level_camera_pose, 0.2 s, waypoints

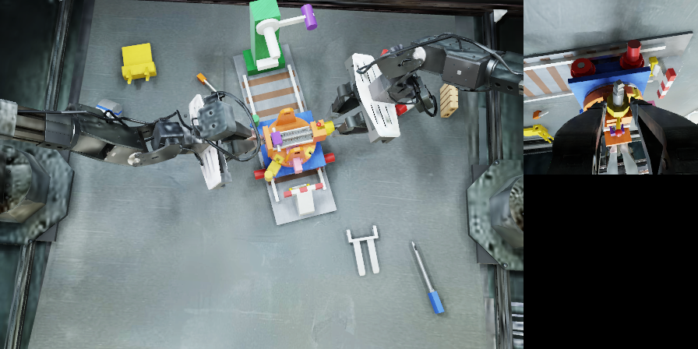R 130 839 300, -44 87 -20, 20 -12 -97, 21. L -3 834 271, 86 47 20, -24 2 97, 0. Camera 948, 1 97 25, 100 -1 0
R532710325456587480520488403021 L499708318586547520476502597000

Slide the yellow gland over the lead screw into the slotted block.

R532710325458584466520472406000
